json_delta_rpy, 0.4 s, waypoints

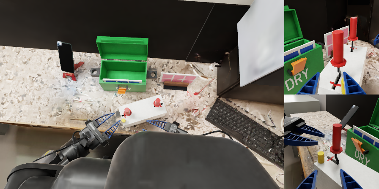R 194 1 174, 36 91 -22, 93 -37 0, 32. L 215 136 160, 70 -71 -7, -71 -71 -1, 34. Camera 125 17 914, 26 2 -97, 8 -100 0

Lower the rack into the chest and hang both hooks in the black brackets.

{"right": {"position": {"x": 80.8, "y": -65.0, "z": 35.8}, "rotation": {"roll": 0.6, "pitch": 0.0, "yaw": -0.4}, "grip": 0.32}, "left": {"position": {"x": 2.1, "y": -27.5, "z": 25.9}, "rotation": {"roll": -7.3, "pitch": -5.6, "yaw": 10.8}}}
